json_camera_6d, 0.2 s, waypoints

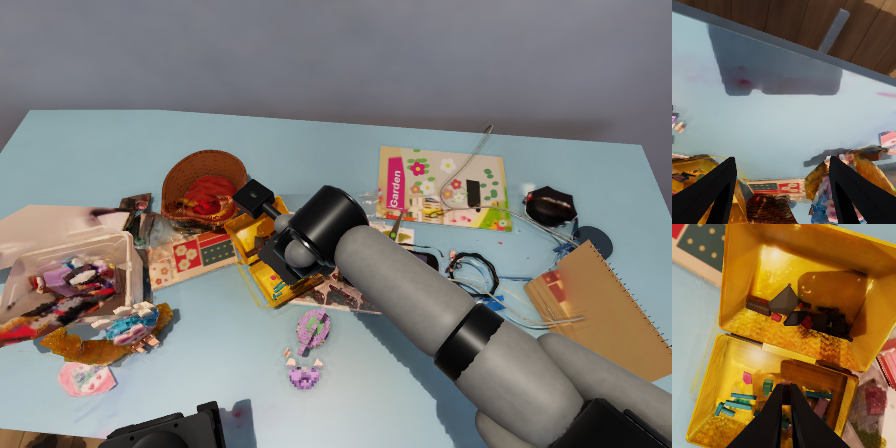R -82 48 599, -35 24 91, 62 -67 41, 6. L -173 238 434, -10 17 98, -96 23 -14, 58. Camera 597, 1 -49 -87
{"right": {"position": [-0.082, 0.048, 0.599], "rotation": [-0.706, -0.703, -0.090, 0.616, -0.671, 0.413], "gripper": 0.006}, "left": {"position": [-0.173, 0.238, 0.434], "rotation": [0.246, 0.959, -0.142, -0.964, 0.227, -0.139], "gripper": 0.058}}

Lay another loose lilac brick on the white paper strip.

{"right": {"position": [-0.077, 0.040, 0.584], "rotation": [-0.712, -0.698, -0.076, 0.622, -0.677, 0.392], "gripper": 0.001}, "left": {"position": [-0.173, 0.238, 0.434], "rotation": [0.247, 0.959, -0.140, -0.964, 0.228, -0.137], "gripper": 0.059}}
